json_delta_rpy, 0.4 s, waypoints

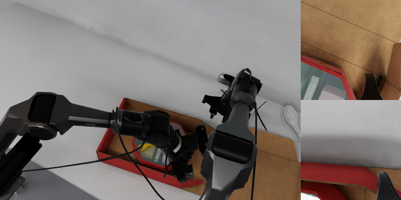R 449 -200 85, 12 23 -96, 14 -97 -22, 32. L 237 -187 110, 20 -35 -92, -87 -50 0, 47. Camera -201 -297 984, 54 28 -79, 46 -89 0

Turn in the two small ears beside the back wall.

{"right": {"position": {"x": -13.1, "y": -18.1, "z": -30.0}, "rotation": {"roll": 1.5, "pitch": 6.1, "yaw": 1.3}}, "left": {"position": {"x": 9.4, "y": -28.9, "z": -40.0}, "rotation": {"roll": 1.2, "pitch": 0.4, "yaw": 1.3}, "grip": 0.46}}
